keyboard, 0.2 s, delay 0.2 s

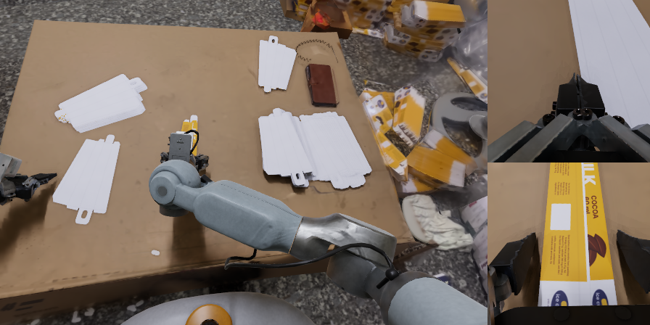R -48 797 430, 1 77 64, 100 0 -1, 71. L -374 782 336, 40 68 61, 91 -20 -37, 0. Camera 804, 13 88 46, 99 -15 0

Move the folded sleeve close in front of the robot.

R> w1 x27
